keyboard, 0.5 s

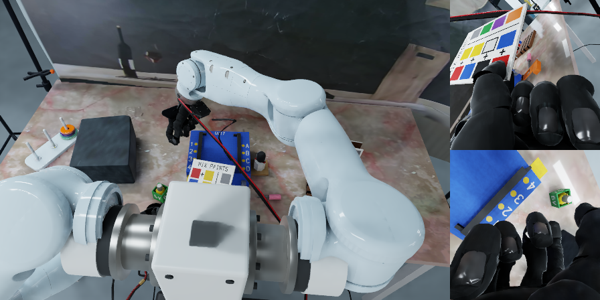R -130 726 620, -15 61 -78, 19 -75 -63, 23, tips -28 -125 201, -5 -157 188, -7 -127 124, 12 -123 117, 18 -112 91. L -91 776 433, 82 -42 40, 31 90 31, 1, tips 4 140 203, 13 139 187, 4 121 123, 13 120 110, 28 119 94. Camera 915, 2 77 64, 100 -3 0

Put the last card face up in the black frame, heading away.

R> z3 L> d32 f30 w4 k22 q14 j16 x1
